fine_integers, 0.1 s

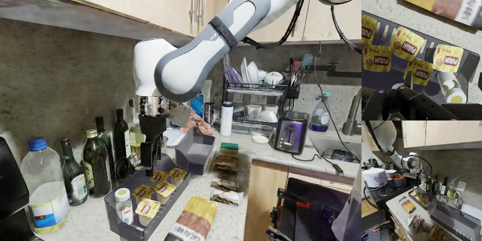R 532 209 183, 0 1 -100, -44 90 1, 87. Camera 200 578 487, 52 -80 -31, -84 -55 1
53223,20914,18343,-7151,30574,213,8750

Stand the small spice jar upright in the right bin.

57711,26069,17180,-7419,30591,-72,8760
